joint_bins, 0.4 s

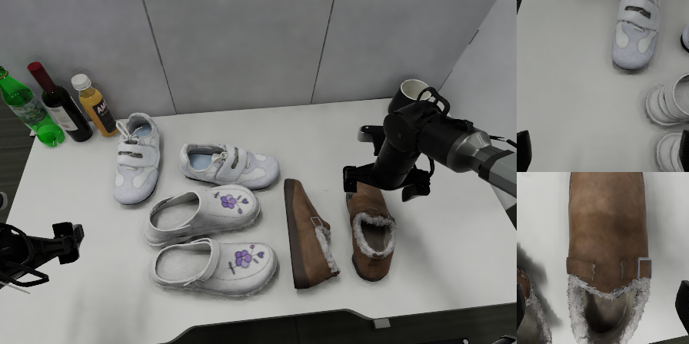R joints 20 101 -71 -6 68 30, 314 -224 142, 2 -7 -100, -18 -98 6, 101. L joints 23 48 -41 -15 51 22, 227 355 250, 61 7 -79, 12 -99 1, 101. Camera 26 43 712, 53 -5 -84, -9 -100 0

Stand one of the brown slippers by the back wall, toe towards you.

127 152 133 129 128 129 255 128 128 128 128 128 128 254
